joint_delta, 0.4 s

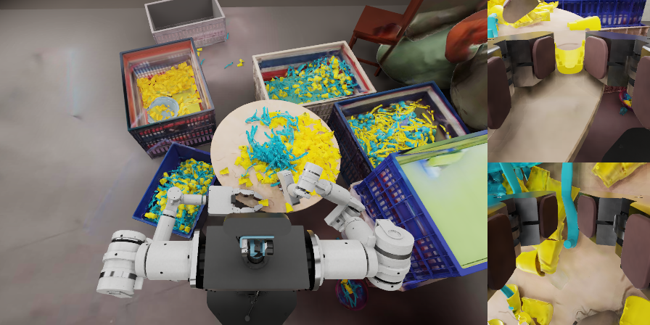R joints 139 -88 35 111 -157 117 139, 451 -158 35, 46 6 -88, -85 -25 -46, 29. L joints -81 -94 103 -102 -73 78 82, 345 -54 19, 1 -99 -17, -100 -1 0, 28. Camera -102 27 1354, 46 1 -89, 0 -100 -1

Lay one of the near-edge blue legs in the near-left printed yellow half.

R534523456497541474548499
